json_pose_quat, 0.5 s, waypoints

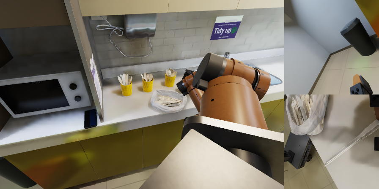R 454 -953 46, 16 36 -92, 34 85 39, 5, tips -97 -84 138, -81 -92 137, -52 -100 130, -37 -90 43, -19 -109 35. L 565 510 -243, 86 31 -41, 31 -95 -8, 151, tips -95 46 167, -183 208 116, -160 232 110, -37 91 43, -19 109 35. Base. Head -45 38. Camera 77 -41 686, 56 -55 -61, -71 -71 -1
{"right": {"position": [0.454, -0.953, 0.046], "rotation": [0.044, 0.188, 0.962, 0.194], "gripper": 0.005, "thumb": [-0.097, -0.084, 0.138], "index": [-0.081, -0.092, 0.137], "middle": [-0.052, -0.100, 0.130], "ring": [-0.037, -0.090, 0.043], "little": [-0.019, -0.109, 0.035]}, "left": {"position": [0.565, 0.510, -0.243], "rotation": [0.118, -0.833, -0.110, -0.529], "gripper": 0.151, "thumb": [-0.095, 0.046, 0.167], "index": [-0.183, 0.208, 0.116], "middle": [-0.160, 0.232, 0.110], "ring": [-0.037, 0.091, 0.043], "little": [-0.019, 0.109, 0.035]}, "base": [0.000, 0.000, 0.000], "head": [-0.786, 0.662]}

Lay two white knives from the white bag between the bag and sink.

{"right": {"position": [0.455, -0.954, 0.036], "thumb": [-0.098, -0.085, 0.138], "index": [-0.081, -0.092, 0.138], "ring": [-0.037, -0.090, 0.044], "little": [-0.019, -0.109, 0.034]}, "left": {"thumb": [-0.094, 0.046, 0.167], "middle": [-0.159, 0.231, 0.111], "little": [-0.019, 0.109, 0.034]}, "base": [0.000, 0.000, 0.001], "head": [-0.782, 0.662]}
